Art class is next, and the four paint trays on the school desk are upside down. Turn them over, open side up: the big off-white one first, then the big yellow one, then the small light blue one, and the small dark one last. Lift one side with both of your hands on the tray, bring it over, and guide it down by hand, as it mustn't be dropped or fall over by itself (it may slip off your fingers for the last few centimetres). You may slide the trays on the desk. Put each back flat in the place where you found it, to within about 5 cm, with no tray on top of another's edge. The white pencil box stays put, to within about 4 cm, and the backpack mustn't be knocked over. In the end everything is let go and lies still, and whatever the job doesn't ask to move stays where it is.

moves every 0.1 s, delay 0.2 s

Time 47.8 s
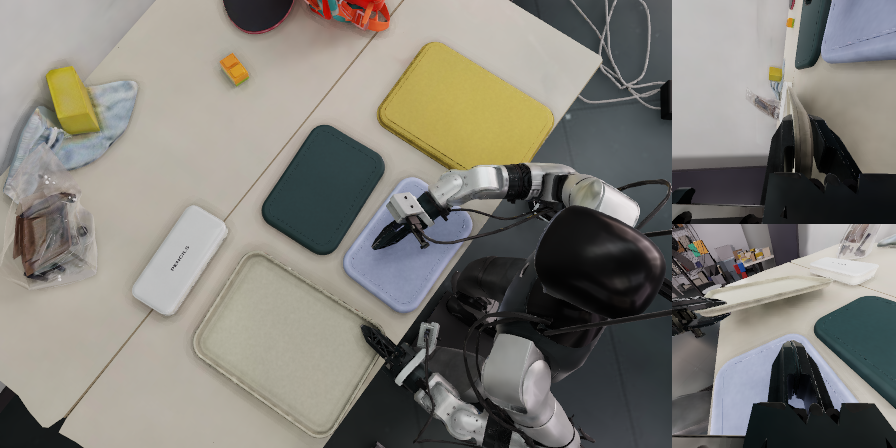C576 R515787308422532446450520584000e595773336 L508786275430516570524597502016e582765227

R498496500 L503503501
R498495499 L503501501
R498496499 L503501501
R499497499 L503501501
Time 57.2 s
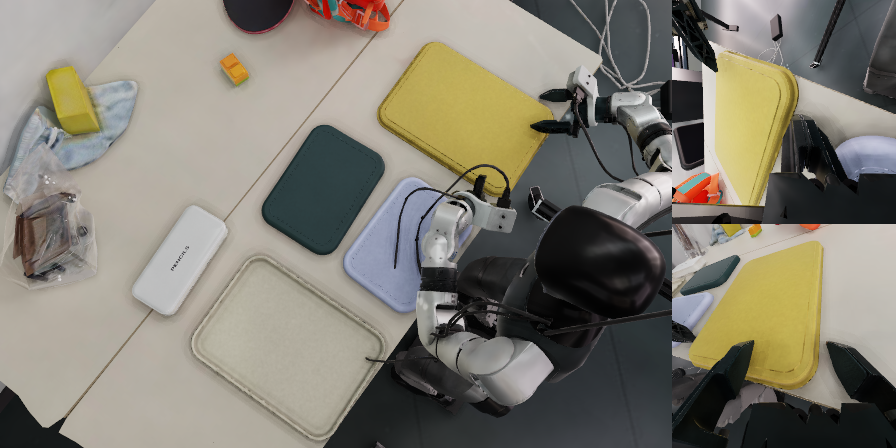C576 R596798381414548518537532587081e636752334 L569804340549574545486558420000e541772273

R506503499 L493504500497499502500
R506503500 L493504499498499502500
R506504500499502498500 L494504499498499502500
R506504500499502498500 L493504499498498503500
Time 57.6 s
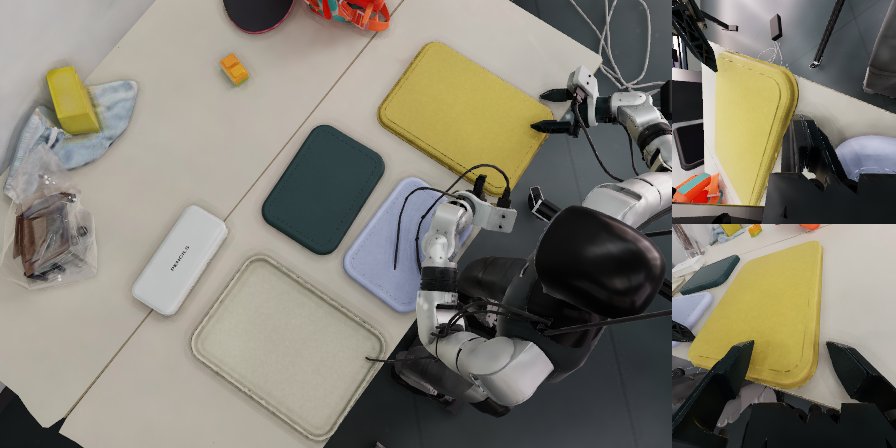C576 R596798380414548518537532587081e636752334 L569804341549575545485558420000e541772273

R506504500499502498500 L493504499497498502500
R504504496499500498500 L495504502499503507500
R502504493498499498500 L496504506501509512500
R499503488497497499500 L500502509504510512500
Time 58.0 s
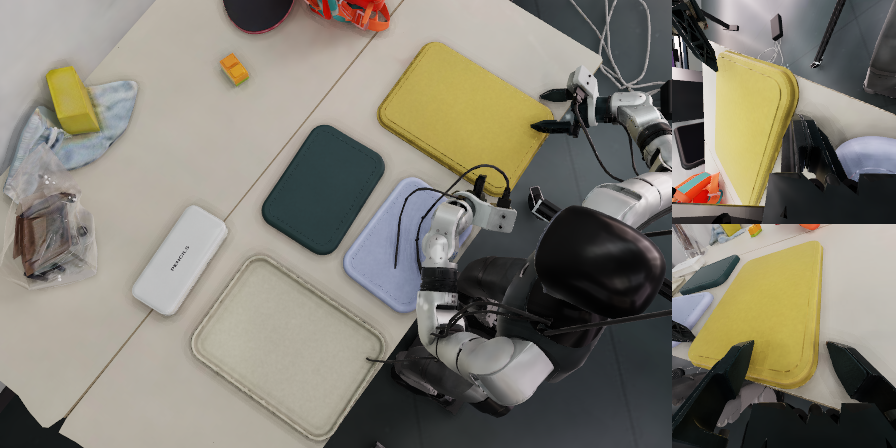C576 R596798380414548518537532587081e636752334 L569804341549574545485558420000e541772273

R497503486497496500500 L502500510505508509500
R496503485498496501500 L505495509505506505500
R493504481497495502500 L508491510506505502500
R492497481500495504500 L508491510506503500500
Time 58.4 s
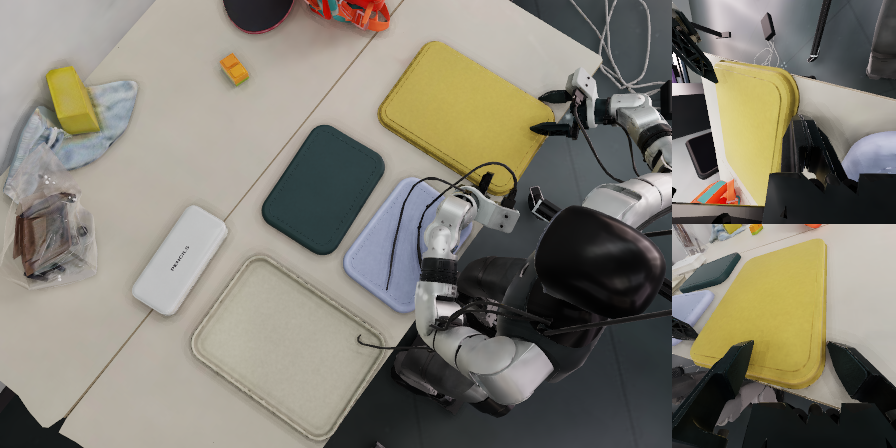C576 R596798380415549518537531588083e637751333 L570804342546578543470559425000e540770276

R490490483503495506500 L507490510506503498500
R490482483508495508500 L507490509506502498500
R486476484511494510500 L506491509505501497500
R485471482515494509500 L506491509505500497500
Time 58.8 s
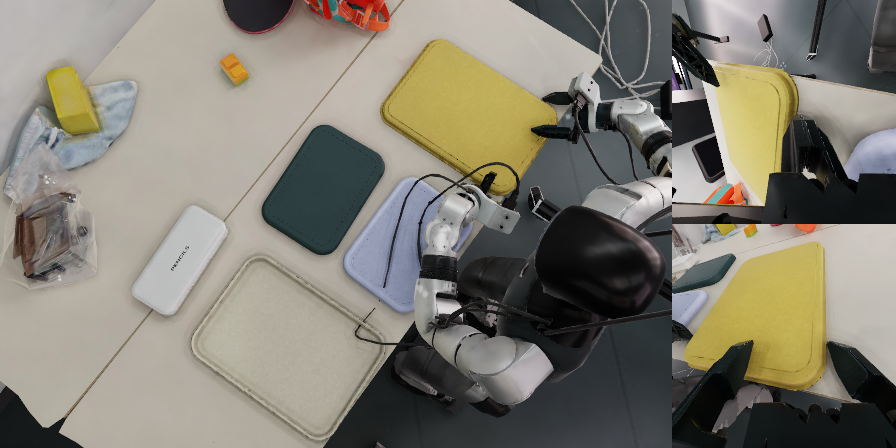C576 R597798379416549524541528587083e638751331 L570804343546578542466559427000e540769277

R485470480517493508500 L505491508504500497500
R484467477519492506500 L504490508504499497500
R482466476519492504500 L504489508504499497500
R481464474520493503500 L504489508503499497500
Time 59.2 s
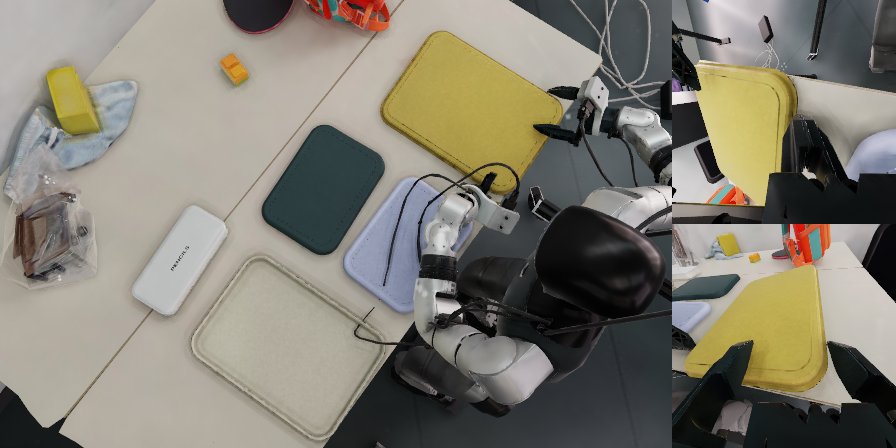C576 R596788378414535537543511590083e642750323 L570804343547578543465560428000e540769277

R480465473520494504500 L504488508503499497500
R478465472519495504500 L504489508503499497500
R477466471519497504500 L504490508503499498500
R476468471518498505500 L503491509503499498500
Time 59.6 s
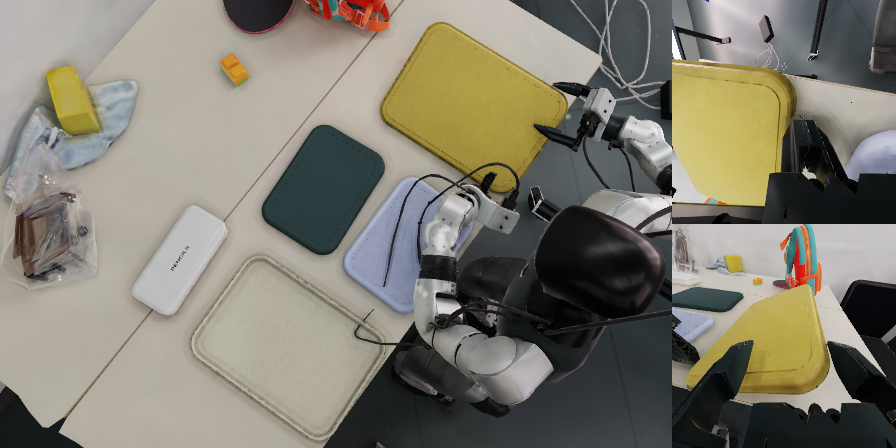C576 R592775373413520546545490589083e645748314 L570804343547578543466560428000e540769277

R476469471518500507500 L503491509503499499500
R477472473516500506486 L503492508503499499500
R479474475515501505486 L502493508503499500500
R480478475513499503481 L501493508503499501500
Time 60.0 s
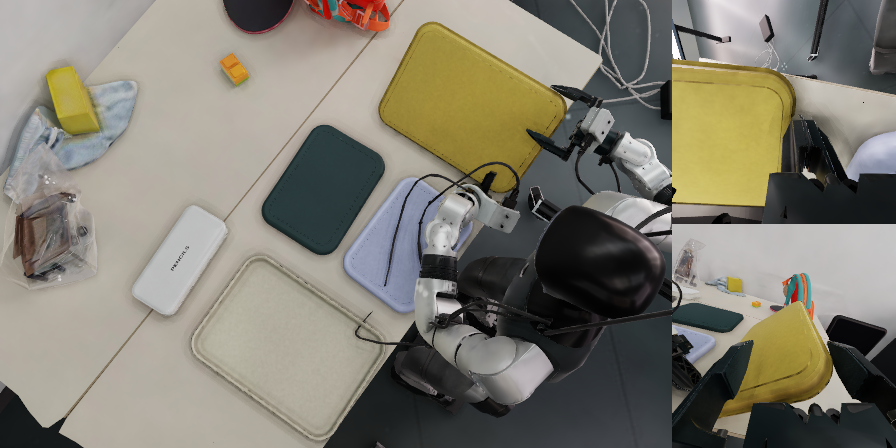C576 R586762365414500551550474583081e644749306 L570804343547577543467560427000e540769277

R482481475512498502488 L500494507
R484483477510497502485 L499494506
R485484478509496504491 L498495505502500501500
R490487483505497507493 L497496504
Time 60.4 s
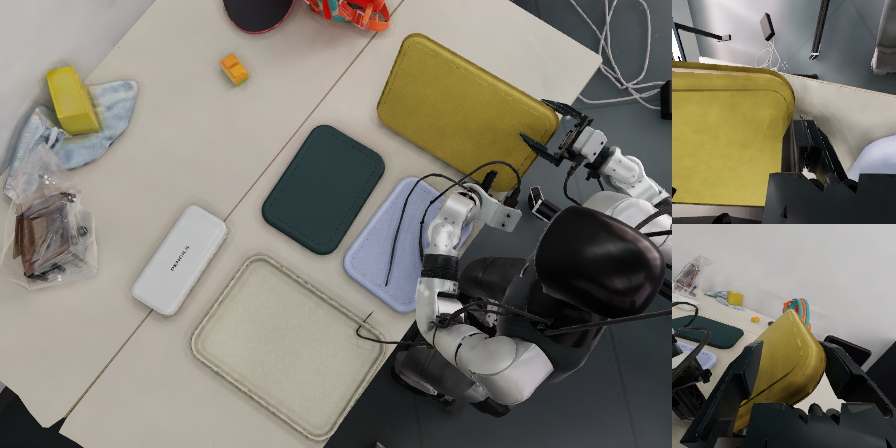C576 R580756359415489551551465579061e643751300 L571804344546577544467560427000e540769277

R494490489501499510500 L496497504501499502500
R495493491497500512500 L495497503501498500500
R495496491495499513500 L495497503500497499500
R494499490493497512500 L491495502501496498500
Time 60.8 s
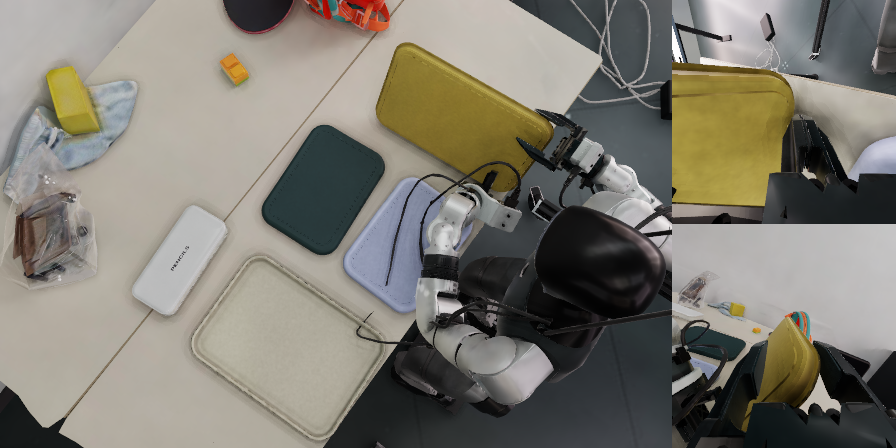C576 R576751353415478548553465577051e641754297 L571804344546577544467561427000e540769277

R494501490491496511500 L485493501501495497500
R495503490489495511494 L480489500501494495500
R495503489487495511494 L478485500502494494500
R496503490486496511490 L480481501504493493500
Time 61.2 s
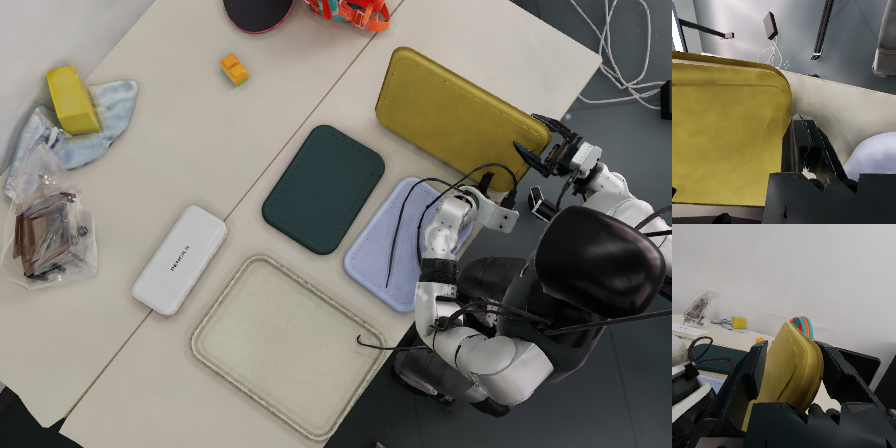C576 R574751351417471548555478581050e639756296 L569804343547576545472561426000e540770275

R496502491485497510493 L481479502505493492500
R496501493486498509489 L481479502505492492500
R496501494486499508492 L480480502505492491500
R498500496489501506489 L481481501505491491500
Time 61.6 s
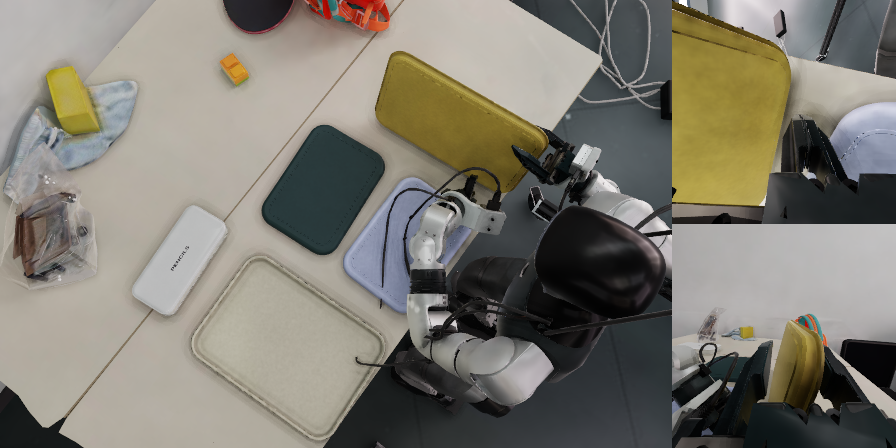C576 R573752348419469550553496585038e638756294 L563800341549571550483564425000e537771271

R499499497491502503493 L481482501505491490500
R500499499494503500470e504493498 L482483501505491490500
R500499501496504498473e504493500 L481484501505490491500
R497496498501502496484 L482485500505491492500
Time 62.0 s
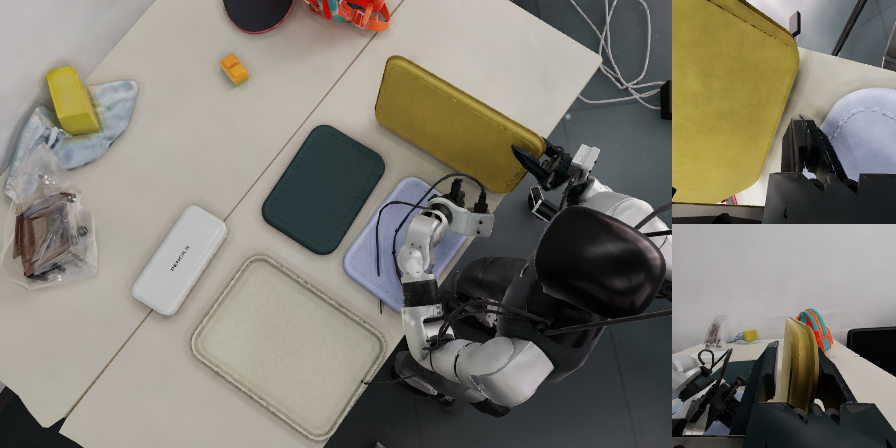C576 R572752348420470553553508584027e638756293 L558797340551565556495567426000e537772267

R494493495505501494484 L482486501504491492500
R492491492511499491484 L483487501504492492500
R492491492514499489490 L484488501504492493500
R493494494517500488490 L485489501503493495500
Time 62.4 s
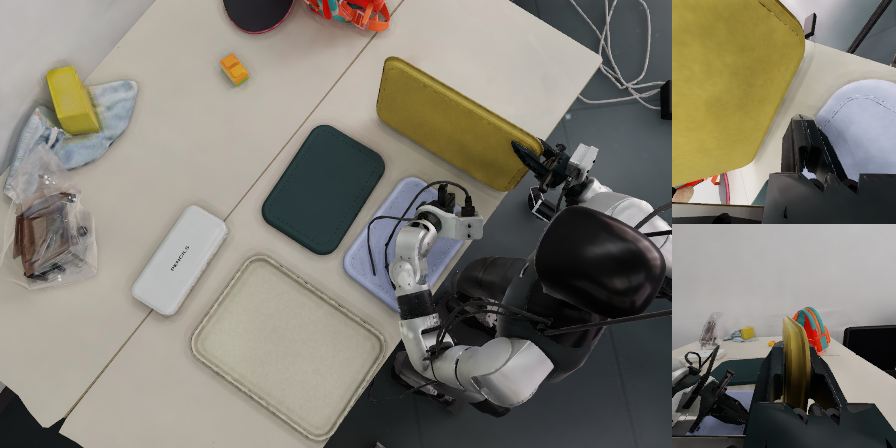C576 R571751347420474555555505583016e639754293 L553795338552558563511569428000e537773263

R493498494518500487490 L487489502503494496500
R493502495518501487490 L489491503503496498500
R494504496518501486490e501501503 L491492503502497499500
R495508497518501486490e501502504 L493493503502498500500
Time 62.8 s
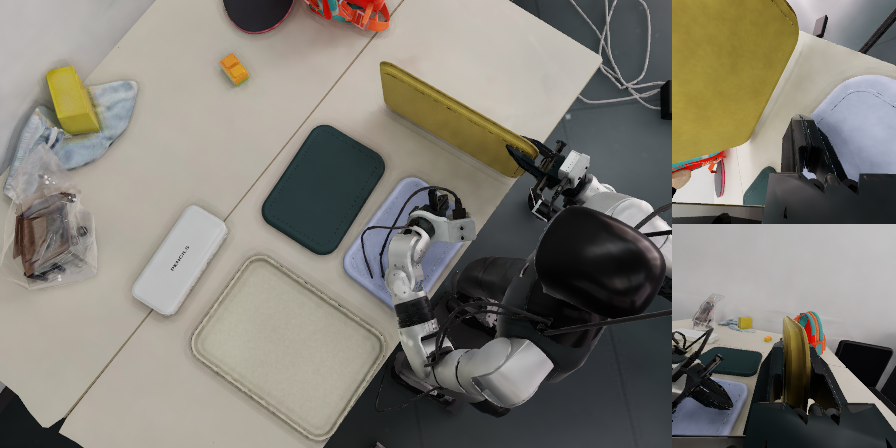C576 R569750346416477550554481582016e639754293 L550794337551553567521569430000e537774261

R495511498518500486490 L493493503
R497514499518501487490 L494494503
R498517500518500487490 L494494503
R499519500518500487490 L494494503
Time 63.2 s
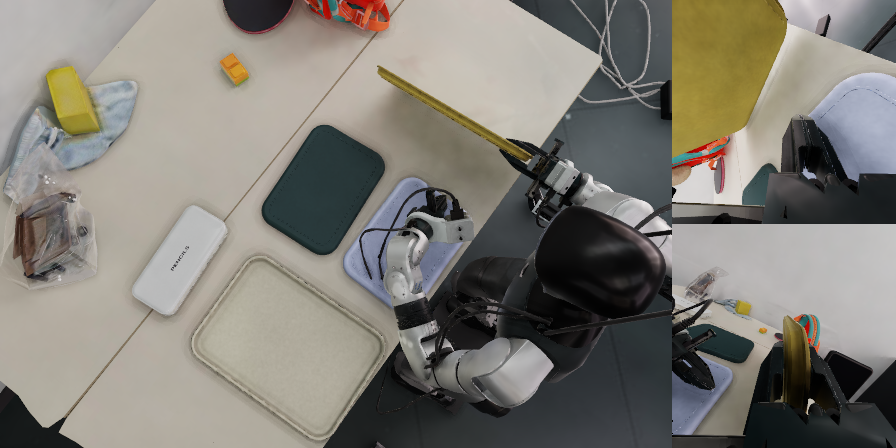C576 R567754345413482546549455575016e638756295 L549794337550553568522569431000e537774260

R499521501518499487490 L494494503
R500524501518499486490 L494493503
R501525500518498486490 L494494503
R501527499517498486490 L493494503502498500500
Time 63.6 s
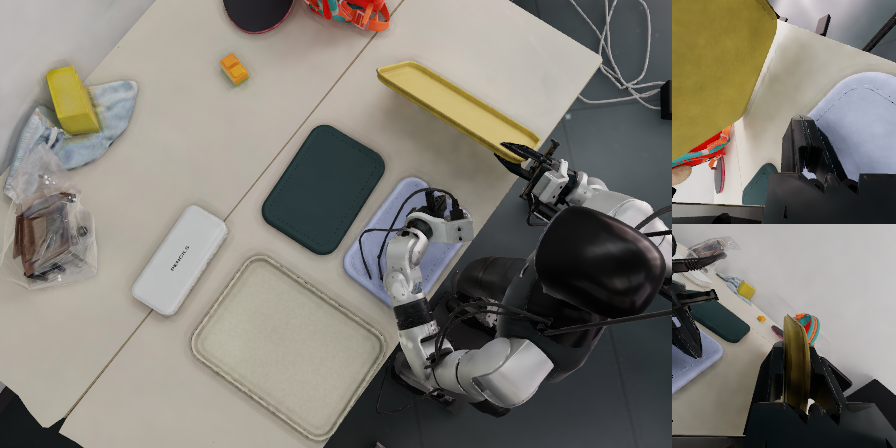C576 R566762346410488543539433563016e637759296 L549794337550553568522569431000e537774260

R501527499517498486490 L494494504
R501527499516498485490 L494494504
R501527499516497485490 L494494504
R501525498515497485490 L494494504
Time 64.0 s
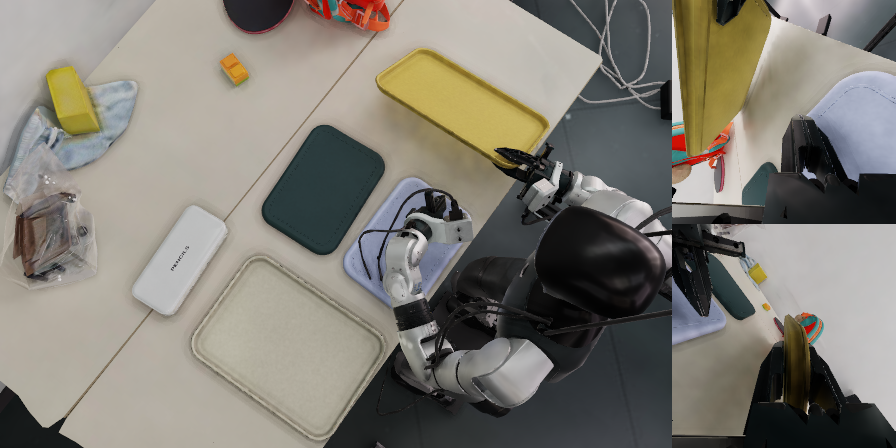C576 R567772347408496539524415547016e636761298 L549794337550552569523569431000e537774260

R501522497513497486490 L494494503
R501515497509497489490 L494494503
R501512497507497491490 L494494503
R500511496507497492490 L494494503
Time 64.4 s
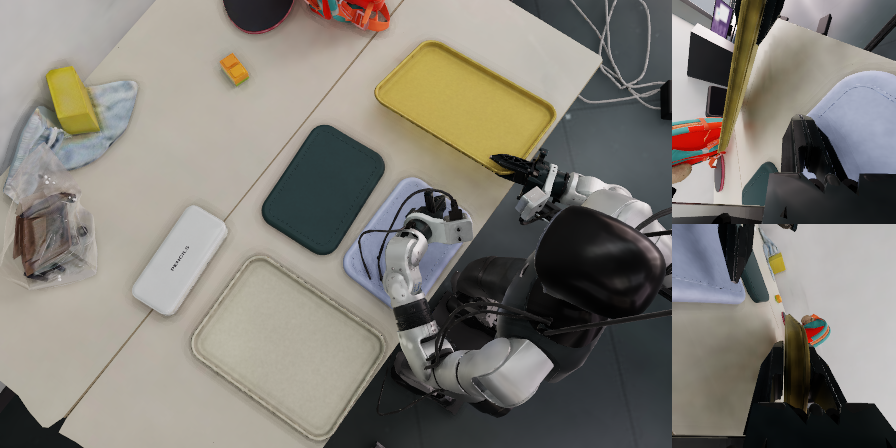C576 R567781348407506537507406533016e635763299 L549794337550552569523569431000e537774260

R500510496506498493490 L494494504
R499508496505498494490 L494494504
R499507497504499494490 L494494504
R499507498505499493490 L495493504
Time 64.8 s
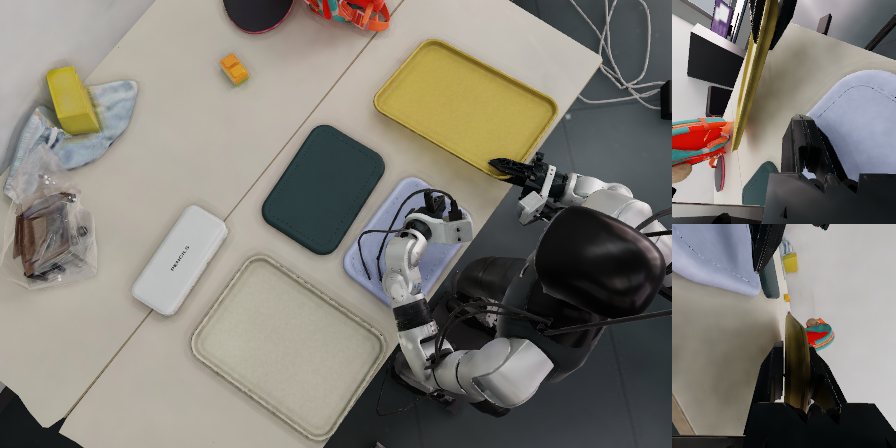C576 R568785347407513535496403525016e635763300 L549794337550552569523569431000e537774260

R499507499506499492490 L495493504
R499505499504499494490 L496494503
R499502499502499497490 L496494503
L496495503
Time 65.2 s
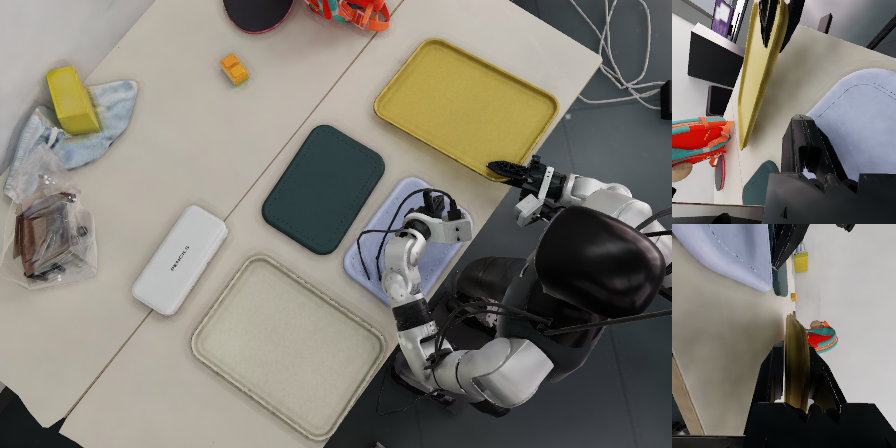C576 R568788347408519535487403519016e634763299 L548793337550552569523569431000e537774260

R499499498 L496495503
R499499498 L496495503
R499499498 L496495503
R499499498 L496495503
R499499498 L497497502
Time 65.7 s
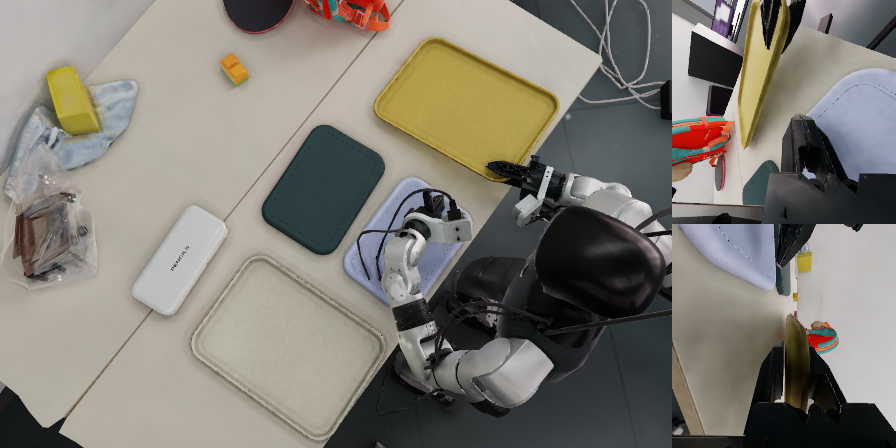C576 R568789347408521535485403518016e634763299 L548793337550552569523569431000e537774260

R499499498 L497497501
R499499498 L498497501
R499499498 L498497502
L498497502
L498498501
L498497501
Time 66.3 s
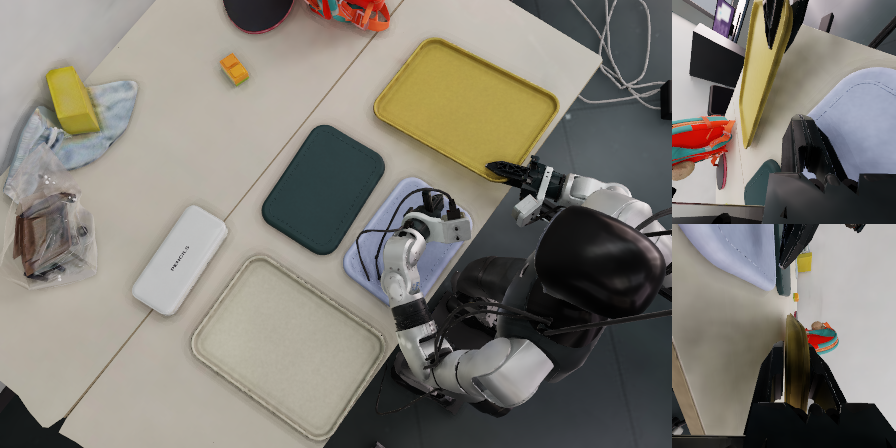C576 R568789347408521534485403518016e634763299 L548793337550552570523569432000e537774260

L498497502
L498497502
L498497502
L498497501
L498497501
L499498501
L499498501
L499498501
L499498501
L499498501
L499498501
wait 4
